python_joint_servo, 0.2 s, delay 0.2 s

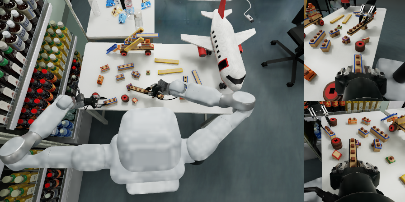R joints 11 37 -67 111 64 -29 -9, 439 0 64, 25 66 -71, 93 -36 -1, 31. L joints -35 -4 97 -100 -45 -2 46, 387 279 46, 20 -68 -71, -96 -27 -1, 41. Camera -27 -25 1216, 32 -1 -95, -6 -100 -1
right.servo_j([0.193, 0.639, -1.178, 1.935, 1.113, -0.506, -0.154])
right.gripper.move(0.031)
left.servo_j([-0.610, -0.069, 1.689, -1.744, -0.784, -0.043, 0.811])
left.gripper.move(0.041)

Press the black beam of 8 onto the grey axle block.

right.servo_j([0.231, 0.720, -1.201, 1.864, 1.144, -0.505, -0.146])
right.gripper.move(0.000)
